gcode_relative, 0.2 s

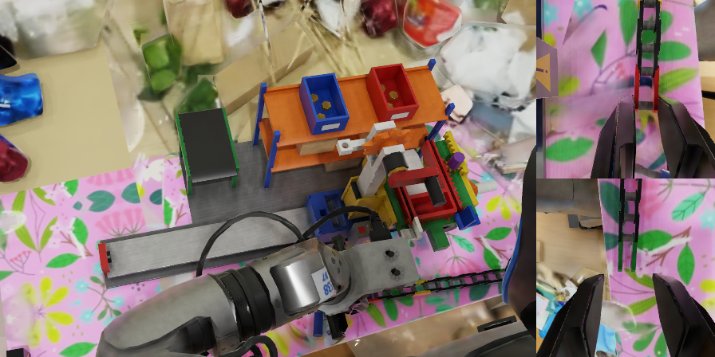R 141 -244 43, 3 26 -96, 100 -6 2, 34. L 165 -32 12, -4 -51 -86, -100 8 0, 16. Camera 20 194 715, 40 -21 -89, -28 -95 10

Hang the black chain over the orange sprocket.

T1 G91 G1 X0.0 Y0.0 Z0.0 A0.0 B0.0 C0.0 S34.7
T2 G91 G1 X-0.2 Y-1.1 Z0.5 A-0.3 B-0.3 C0.1 S4.6
